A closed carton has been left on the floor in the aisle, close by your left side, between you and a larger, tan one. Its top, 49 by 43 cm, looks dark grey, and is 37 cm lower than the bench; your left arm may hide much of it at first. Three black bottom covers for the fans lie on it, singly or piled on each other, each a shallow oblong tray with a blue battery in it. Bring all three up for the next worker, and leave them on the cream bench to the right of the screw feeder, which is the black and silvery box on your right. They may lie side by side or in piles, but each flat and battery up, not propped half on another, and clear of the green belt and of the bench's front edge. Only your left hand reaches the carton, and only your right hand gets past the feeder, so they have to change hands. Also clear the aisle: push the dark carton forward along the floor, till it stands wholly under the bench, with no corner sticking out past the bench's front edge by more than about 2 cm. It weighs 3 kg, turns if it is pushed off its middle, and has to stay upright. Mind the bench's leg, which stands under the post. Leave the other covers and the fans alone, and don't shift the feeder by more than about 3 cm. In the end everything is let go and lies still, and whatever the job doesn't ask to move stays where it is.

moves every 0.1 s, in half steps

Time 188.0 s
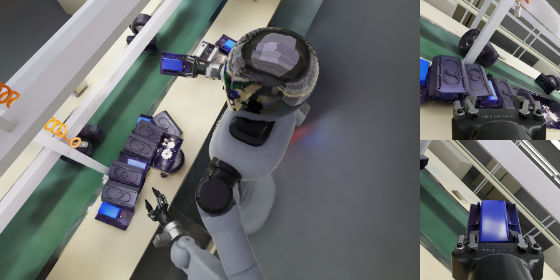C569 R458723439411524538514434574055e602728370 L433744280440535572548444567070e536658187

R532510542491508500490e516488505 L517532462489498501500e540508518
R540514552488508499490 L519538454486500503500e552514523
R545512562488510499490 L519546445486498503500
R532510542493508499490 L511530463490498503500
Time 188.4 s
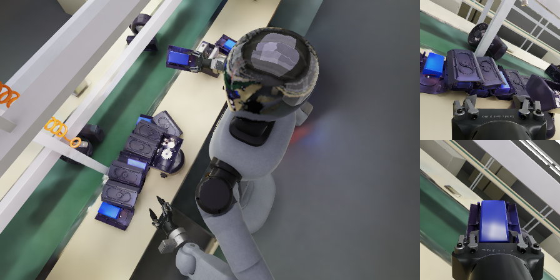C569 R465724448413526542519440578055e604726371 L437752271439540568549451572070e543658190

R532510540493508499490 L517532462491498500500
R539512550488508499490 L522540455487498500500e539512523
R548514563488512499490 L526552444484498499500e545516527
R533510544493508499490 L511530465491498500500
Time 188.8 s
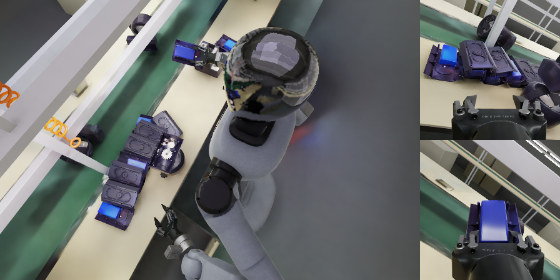C569 R472725458415529545524445580055e604726371 L441759263439546564548458577070e549660194

R532508540491508500490e508494512 L514532466491498500500
R539508550489508501490e507494514 L519540459487498502500e524512517
R548510563490510498490 L525552447484498499500e531514520
R532510542493508499490 L514534466490498498500
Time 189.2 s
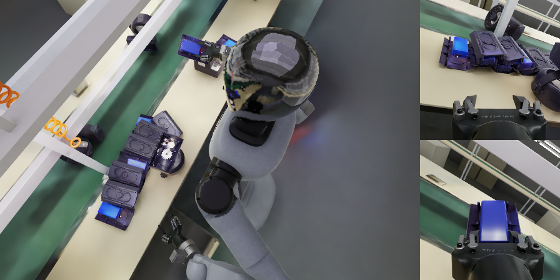C569 R480727467418531548529451582055e604726373 L445767255438552559548465581070e553661196

R531506543492508502490 L515534468490498498500
R536508549487508502490 L520544461488498499500
R546508564488512499490 L527552451486498498500e519516515
R531504543493508499490 L517536467490498498500e519516515
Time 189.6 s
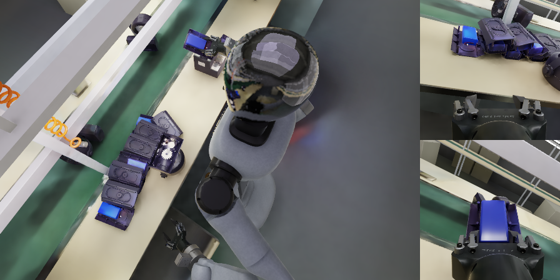C569 R487728477421534551535457583055e604726375 L450776247438557554547472584070e555663198

R531504543494506501490 L515534468492498497495
R537508551489508501490 L521544462487500497495
R546508564489512501490 L527554452485498497500
R530504541492506502490 L516536470492498497500
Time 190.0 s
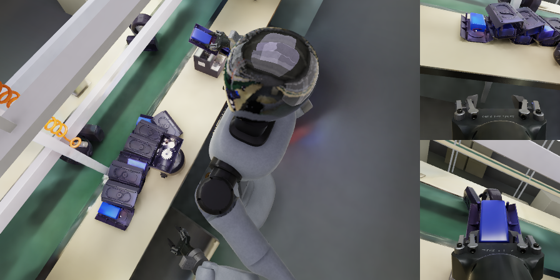C569 R494729486424537553540462583055e603726379 L454784240439563549546478586066e556665199

R530506541491506500490 L517536471491498496493e510516511
R537506551489510501490 L522546464487500496493e510520511
R546506564489512501490 L525554456487498496495
R531506543491506500490e509486527 L516536470492498497500
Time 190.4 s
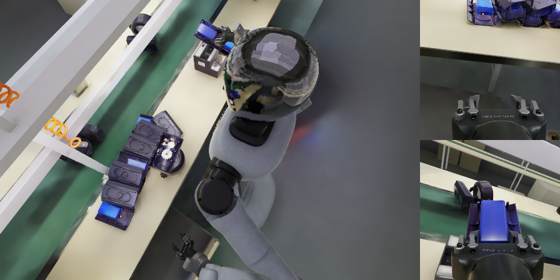C569 R501730496427540555545468583055e602725384 L458793233441568543545484588060e557668200

R531504543491506500490e512484528 L519538470491498496492
R539508550489508501490 L522548464488500495493
R549510561489512501490 L527558460487500493495
R532504542494508501490 L517538471491498496500
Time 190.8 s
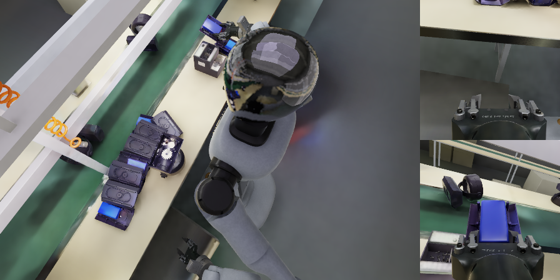C569 R508731505430544557551473582055e603723389 L463802226443573538545489589053e556671200

R530504541491506500490e510482529 L519538475490498494492
R536506549487508502490e512476537 L524550468487500493493
R550506562488512499490 L528558463487500491495
R534508541493508499490 L518540473492498493500
